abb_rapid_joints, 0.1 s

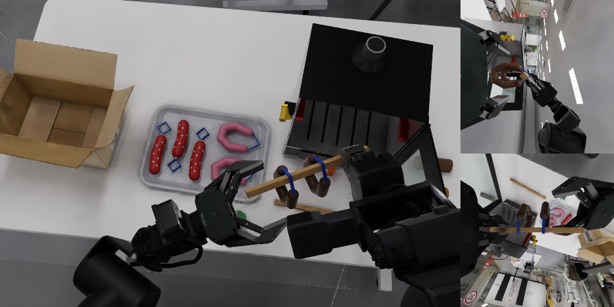R joints -33 -53 67 -140 61 51 62, 415 -114 289, 69 21 -70, 61 36 71, 10. L joints 8 17 -27 -90 17 -29 -34, 363 -16 237, 51 -84 21, -86 -52 0, 90. Camera 153 21 894, 37 6 -93, 17 -99 0
T_ROB_R: MoveAbsJ [-32.7,-53.5,66.6,-140.4,61.3,50.7,62.1], vmax, fine, tool0;
T_ROB_R: g_MoveTo 10.0;
T_ROB_L: MoveAbsJ [8.0,17.5,-27.2,-89.7,17.0,-28.6,-34.1], vmax, fine, tool0;
T_ROB_L: g_MoveTo 89.7;

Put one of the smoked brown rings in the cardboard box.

T_ROB_R: g_MoveTo 0.0;
T_ROB_L: MoveAbsJ [4.4,17.2,-30.8,-87.0,17.2,-28.8,-31.4], vmax, fine, tool0;
T_ROB_L: g_MoveTo 88.7;
